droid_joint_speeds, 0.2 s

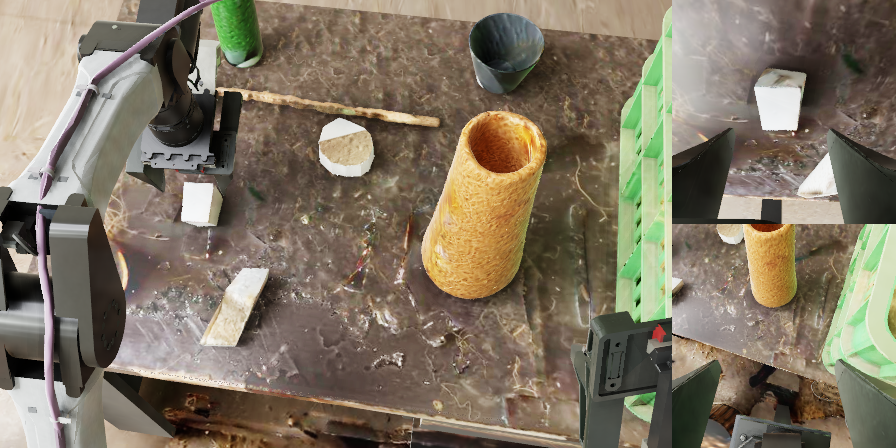R joints 9 44 89 -75 -1 -1, 154 -203 368, 85 15 -50, 18 -98 0, 87. L joints -5 127 110 -62 0 -2, 439 187 72, 19 -1 -98, -5 -100 0, 70. Camera -3 -17 868, 44 4 -90, 2 -100 -3

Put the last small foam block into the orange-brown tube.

[0.00, 0.00, 0.00, 0.00, 0.00, 0.00, 0.00, 0.00, 0.23, -0.11, 0.32, 0.01, 0.04, 0.18]
